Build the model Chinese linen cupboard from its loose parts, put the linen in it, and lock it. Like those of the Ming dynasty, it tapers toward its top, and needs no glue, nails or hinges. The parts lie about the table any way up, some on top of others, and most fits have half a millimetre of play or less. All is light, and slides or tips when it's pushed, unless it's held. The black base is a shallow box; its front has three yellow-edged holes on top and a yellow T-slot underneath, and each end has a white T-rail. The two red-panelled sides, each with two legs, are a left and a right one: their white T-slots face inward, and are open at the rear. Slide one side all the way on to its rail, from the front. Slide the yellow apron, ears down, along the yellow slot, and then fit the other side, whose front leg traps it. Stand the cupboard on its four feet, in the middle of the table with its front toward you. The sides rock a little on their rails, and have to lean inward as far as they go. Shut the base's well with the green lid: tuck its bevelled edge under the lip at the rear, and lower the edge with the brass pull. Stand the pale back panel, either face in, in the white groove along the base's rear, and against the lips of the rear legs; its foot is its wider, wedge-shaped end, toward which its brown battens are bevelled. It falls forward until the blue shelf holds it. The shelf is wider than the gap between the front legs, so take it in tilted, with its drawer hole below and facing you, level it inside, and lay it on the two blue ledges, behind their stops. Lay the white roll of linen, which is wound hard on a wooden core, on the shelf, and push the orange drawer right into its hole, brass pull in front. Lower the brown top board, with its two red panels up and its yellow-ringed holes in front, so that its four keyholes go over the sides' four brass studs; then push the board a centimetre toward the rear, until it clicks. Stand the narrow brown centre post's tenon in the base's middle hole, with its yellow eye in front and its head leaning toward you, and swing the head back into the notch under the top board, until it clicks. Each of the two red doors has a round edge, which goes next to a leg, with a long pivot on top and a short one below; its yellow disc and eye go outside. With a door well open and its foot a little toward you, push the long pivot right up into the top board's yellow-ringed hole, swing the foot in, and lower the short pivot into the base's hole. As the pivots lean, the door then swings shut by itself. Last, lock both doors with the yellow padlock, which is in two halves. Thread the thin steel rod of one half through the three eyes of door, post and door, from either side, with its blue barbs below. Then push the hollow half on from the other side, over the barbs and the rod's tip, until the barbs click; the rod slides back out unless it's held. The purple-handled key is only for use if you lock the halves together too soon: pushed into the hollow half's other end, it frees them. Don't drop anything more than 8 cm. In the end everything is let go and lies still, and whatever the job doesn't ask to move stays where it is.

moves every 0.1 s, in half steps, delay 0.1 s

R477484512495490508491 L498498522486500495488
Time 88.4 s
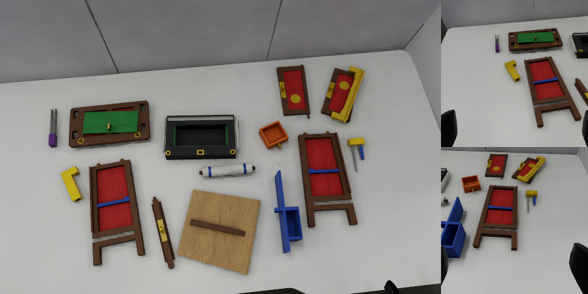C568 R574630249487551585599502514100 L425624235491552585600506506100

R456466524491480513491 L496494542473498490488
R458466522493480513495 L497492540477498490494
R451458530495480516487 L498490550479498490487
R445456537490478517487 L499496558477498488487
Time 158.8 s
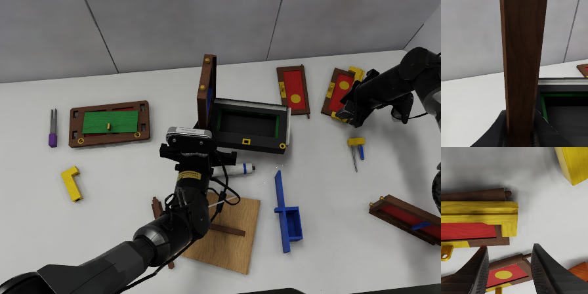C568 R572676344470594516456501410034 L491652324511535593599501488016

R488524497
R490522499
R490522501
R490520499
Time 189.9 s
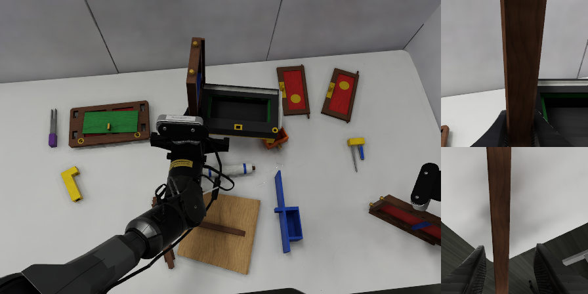C568 R609657276523597489548498588039 L486645328506531595600503493016

R509504487492502497500
R505504490
R503506492
R501506492
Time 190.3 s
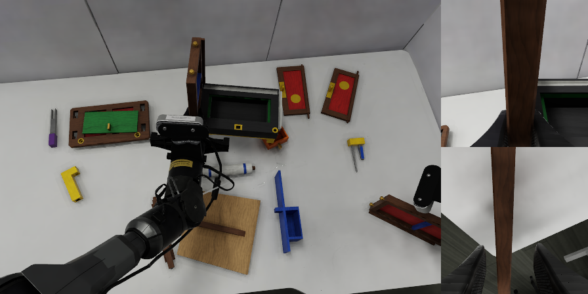C568 R611657275525596487548500588039 L486645328506531595600503493016

R501506494
R501506494
R501506494
R500506496
R500504496
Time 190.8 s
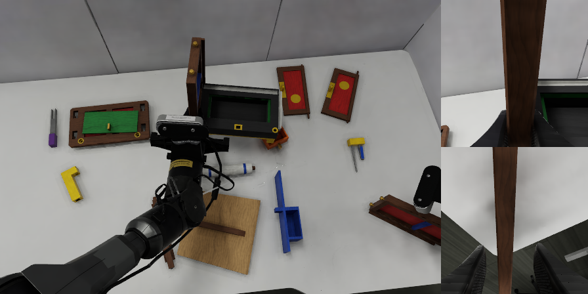C568 R611657275525596486548500588039 L486645328506531595600503493016

R500504496
hold
hold
hold
hold
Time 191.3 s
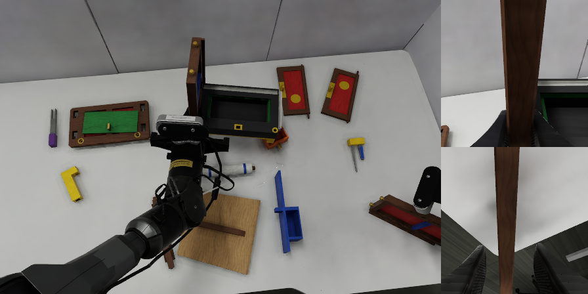C568 R611658274525596485548501588039 L486645328506531595600503493016

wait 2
R502516498
R502528496
R502536496
R502530500
R504524502
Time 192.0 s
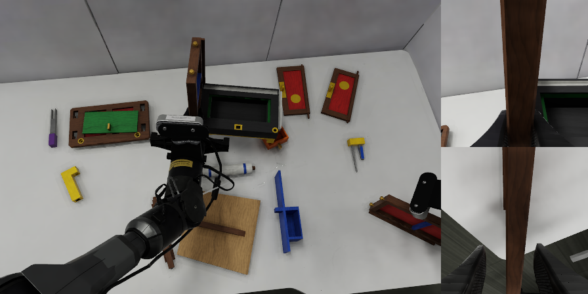C568 R611662272525595483549503587039 L486645328506531595600503493016

R504520502
R504518502
R504518504
R506516504
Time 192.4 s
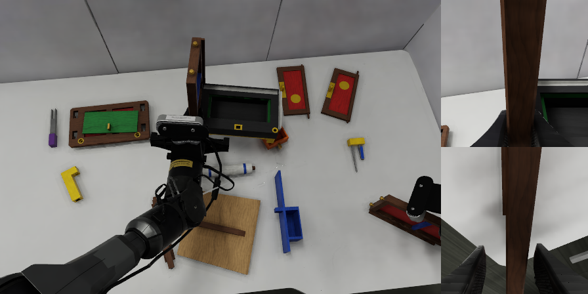C568 R611665272525596484549502587039 L486645328506531595600503493016

R507516507
R505510506
R503506506
R501502506
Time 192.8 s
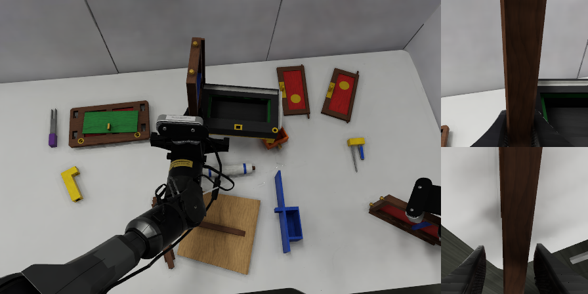C568 R612667272525596484549502587039 L486645328506531595600503493016

R499500506
R500500504
R499500506
R500500504
hold
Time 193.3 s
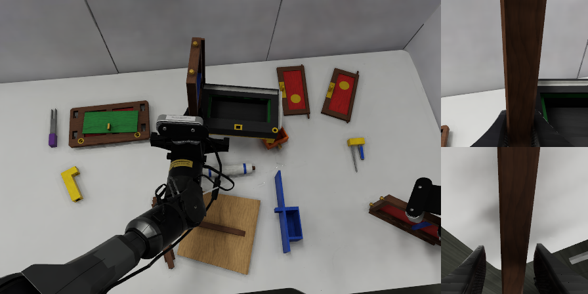C568 R612668272525596484548502587039 L486645328506531595600503493016

hold
hold
hold
R500500500502500500462 L470502497500488498490
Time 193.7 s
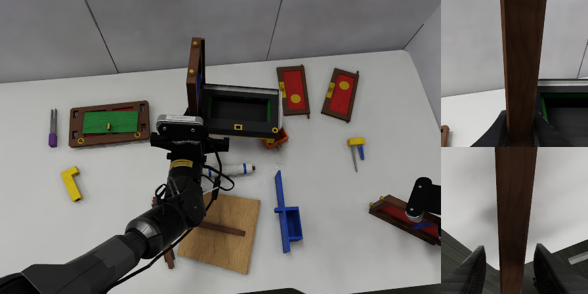C568 R612668273525596485548501588039 L486645328506531595600503493016

R500500500502500500462 L438504495498476498490
R500500500502500500476 L436504495498474496490
R500498500502500500486 L426502492498468496490
R500498500500500500486 L417496489501464494490
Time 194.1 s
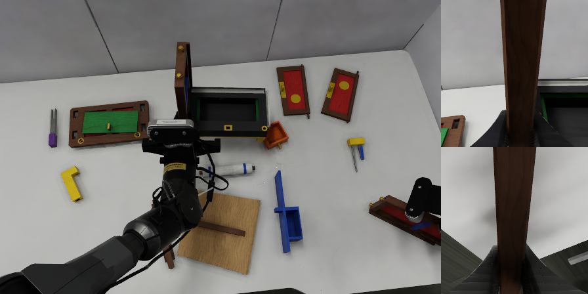C568 R612668273525596485548501588016 L480648327498532595600503500016

R500498500500500500486 L435492488500472496490
L460490493500484496490
L486490497500494496490
R498474502 L498490498
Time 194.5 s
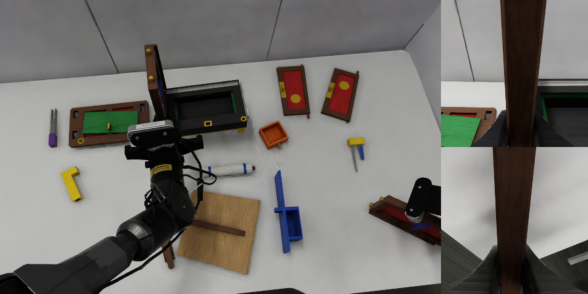C568 R612668273525596485548501588016 L469648326484533593599502516016

R496450504504498500490 L500490498
R480440518514498503490 L500492498
R463444535521496508490 L500494498
R444464549531496513490
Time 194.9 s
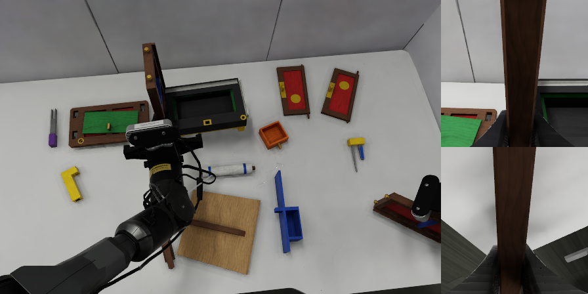C568 R612662273525596489548497588016 L469647326484532593599501517016

R431480558537496517490
R424488566542498520490
R422492570546500520490
R443492551535500515490
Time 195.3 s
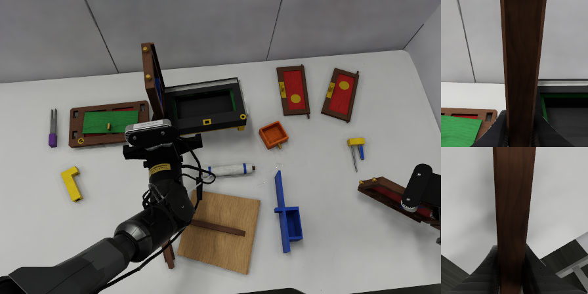C568 R602658281517598507547485587016 L469647326483532593599501517016

R441488551535502517490
R435484555536502519490
R444486547531504517490
R441482551533504519490
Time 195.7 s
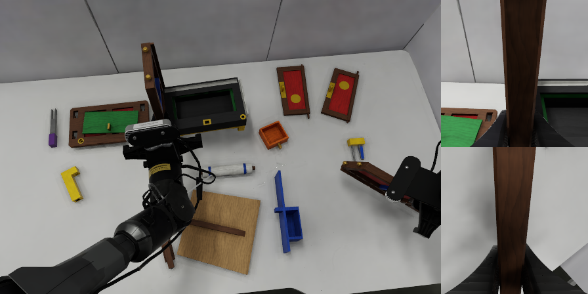C568 R593658288509596525549474583016 L469647326483532593599501517016

R435478555536506521490
R446478546531504519490
R440474547534506521490
R433468550538506525490
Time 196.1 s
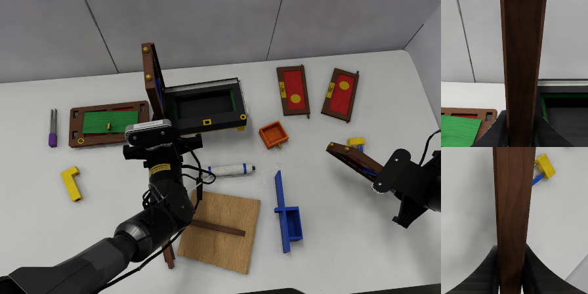C568 R585656294501592539553467578016 L469647326484532593599501517016

R446472544530506521490
R442466547532508523490
R436462549536510527490
R448466540528508522490
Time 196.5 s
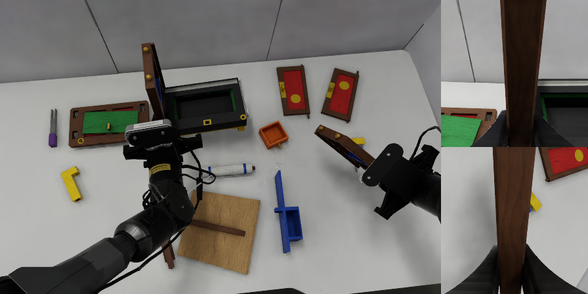C568 R576653299493585552559461571016 L469647326484532593599501517016

R444462541532510525490
R438456543534512529490
R426450546537516535490
R426446546539518539490
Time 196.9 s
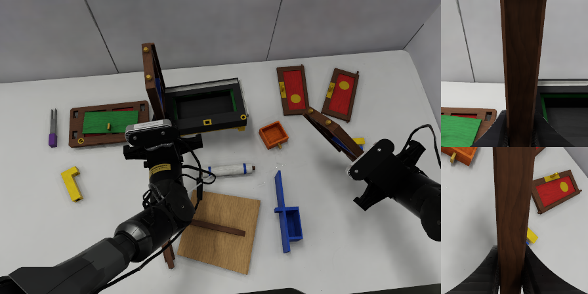C568 R567650304485575564567460562016 L469647326484532593599501517016

R426446542537520541490
R428450538537520541490
R429456532532522543490
R432460526530524543490
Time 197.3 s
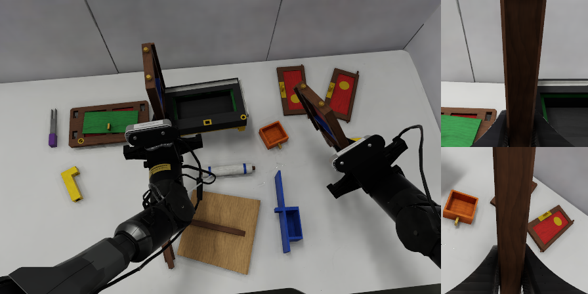C568 R555644309478558578580465549016 L469647326484532593599501517016

R430466516526526542490
R429472510524526542490
R428486496523528540490
R427494484521528540490
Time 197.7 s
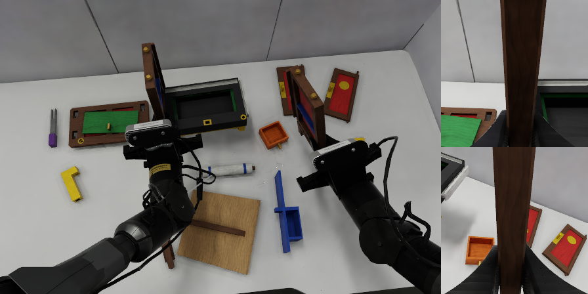C568 R543641311476543587591479535016 L469647326484532593599501517016

R443496483518524530490
R448502477514520523490
R446506473515516517490
R446510471513514515490
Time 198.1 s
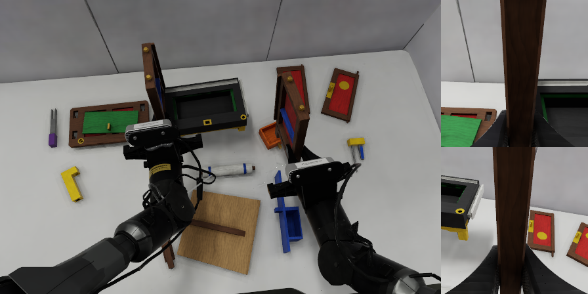C568 R532642306480533592597491524016 L469647326484532593599501517016

R462504481511512511490
R466498497509508509490
R465492509509506509490
R463492513509504507490
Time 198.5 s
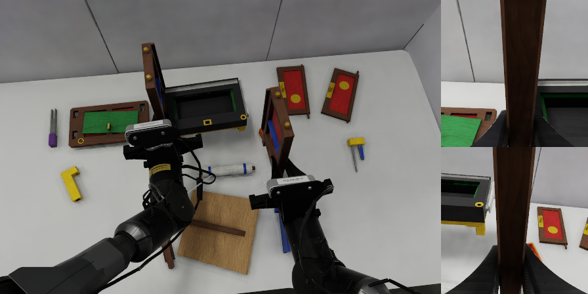C568 R526646303483530594598495519016 L469647326484532593599501517016

R465492511509504507490
R475492514508504505490
R483492517506502504490
R486490519506502503490
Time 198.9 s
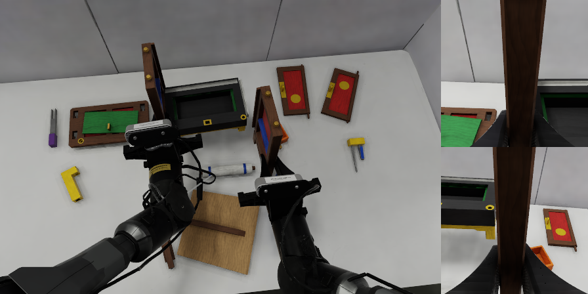C568 R522647304484528594598496518016 L469647326484532593599501517016

R488492521506502503490
R488492523506502501490
R488492519506500501490
R489490513
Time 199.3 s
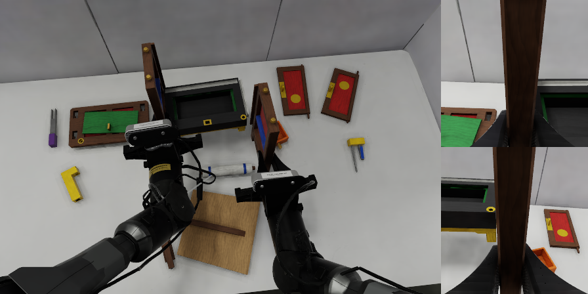C568 R520648306485528595599497517016 L469647326484532593599501517016

R489488509
R491488507
R491488507
R494488505
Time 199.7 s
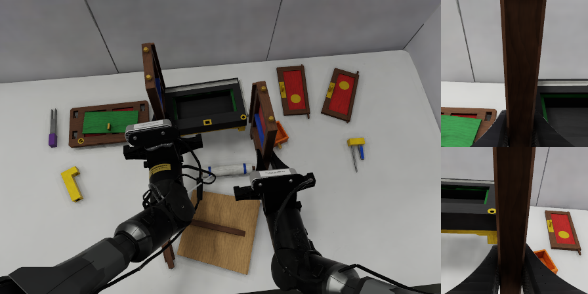C568 R520648307484528595598496517016 L469647326484532593599501517016

R498492504
R500494504
R500496502
hold
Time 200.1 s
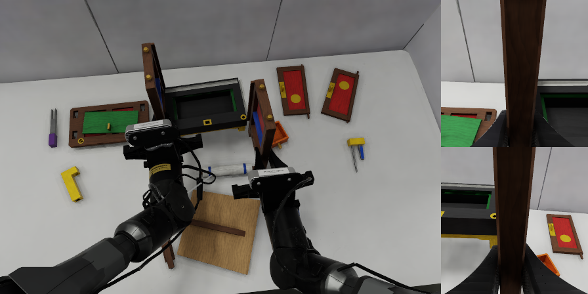C568 R519647308484526595598497518016 L469647326484532593599501517016

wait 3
R500500502
R500502504498502500490
R494502503
R488502503498500500490
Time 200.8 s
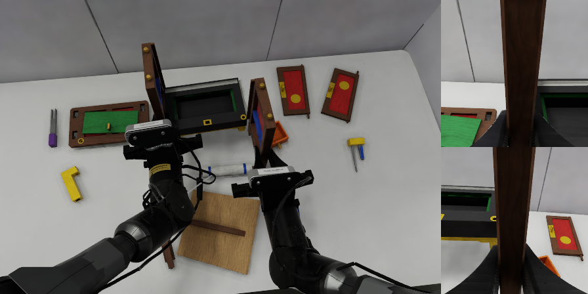C568 R519646308484525595598497517016 L469647326484532593599501517016

R490504499
R490506499
R490506499
R492506505
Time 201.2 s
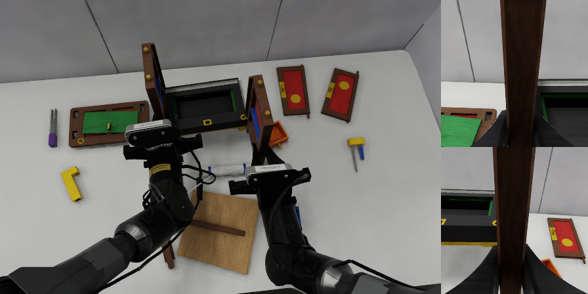C568 R518646309485525596599497517016 L469647326484533593599501517016

R495506508
R496506506
R496506502
R496506500
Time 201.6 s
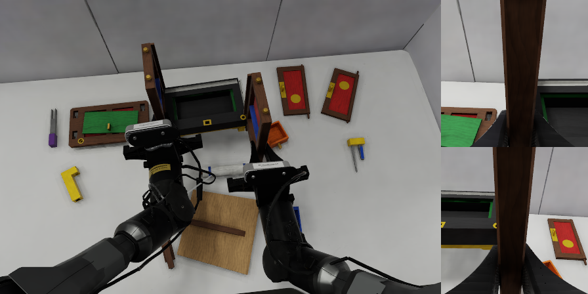C568 R517646310485525596599497516016 L469647326484533593599501517016

R496506498
R496506498
R496506498
R496506498
R496504498
R496504498
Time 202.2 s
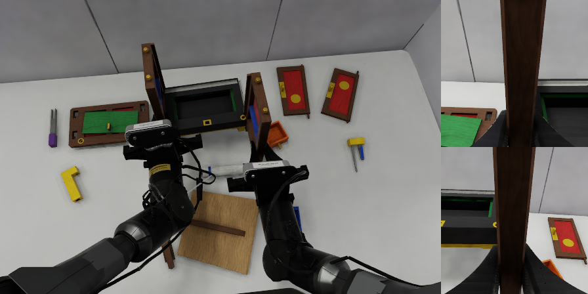C568 R517646310485526595599497516016 L469647326484533593599501517016

R496502500
hold
hold
hold
